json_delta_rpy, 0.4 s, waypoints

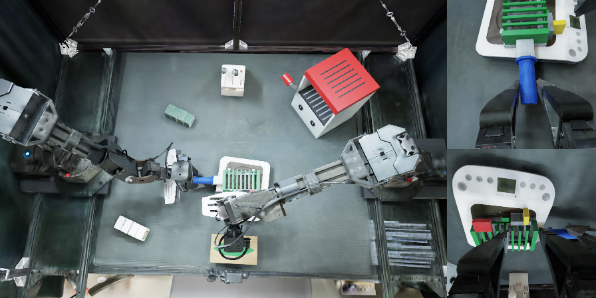R -110 11 99, 24 1 -97, -4 100 0, 35. L -52 104 49, 3 -78 -63, -100 -2 -2, 20. Camera -250 27 990, 30 1 -95, 2 -100 0

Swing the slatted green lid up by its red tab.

{"right": {"position": {"x": 9.2, "y": -61.4, "z": -4.3}, "rotation": {"roll": -0.4, "pitch": -1.0, "yaw": 0.0}, "grip": 0.69}, "left": {"position": {"x": 0.1, "y": 0.0, "z": 0.0}, "rotation": {"roll": 0.0, "pitch": 0.0, "yaw": 0.1}, "grip": 0.00}}
